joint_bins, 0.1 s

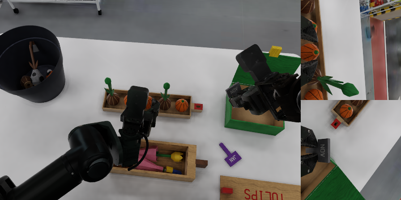R joints -58 -55 56 -105 -72 71 -11, 520 -246 130, 43 16 -89, 60 -78 15, 11. L joints -21 21 -48 -103 55 33 55, 518 25 62, 80 -7 -60, -9 -100 -1, 38. Camera 151 -25 831, 43 4 -90, 10 -100 0

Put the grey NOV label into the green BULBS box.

101 132 166 139 168 120 185 0 129 151 131 104 142 142 114 107
